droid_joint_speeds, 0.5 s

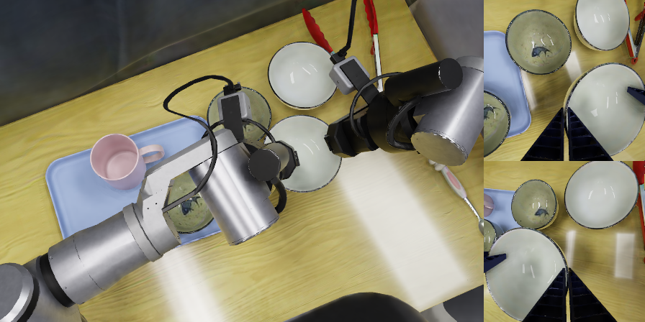R joints -16 -63 17 -117 -65 67 -64, 367 -243 126, 36 32 -88, 20 -94 -26, 6. L joints -70 17 -64 -90 47 75 15, 366 -128 127, 28 -31 -91, -20 -94 26, 7. Camera 167 -5 1014, 23 -10 -97, -38 -93 0

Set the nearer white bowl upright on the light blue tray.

[-0.01, 0.00, 0.01, 0.01, -0.01, 0.00, -0.03, 0.71, -0.01, 0.01, -0.01, 0.00, 0.01, -0.01, -0.01, 1.00]
